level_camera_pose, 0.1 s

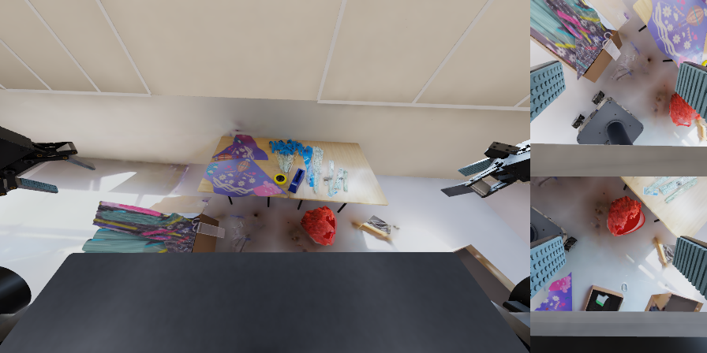R 504 318 240, -3 96 27, 80 -14 59, 84. L -505 308 248, 2 95 31, 74 -22 64, 84. Base. Camera 1044, 0 77 64, 100 0 0
R626579310497596527580486559084 L374577312502595531574478564084 B500500500

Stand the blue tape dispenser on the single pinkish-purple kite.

R626579310497596527579486559084 B509503510
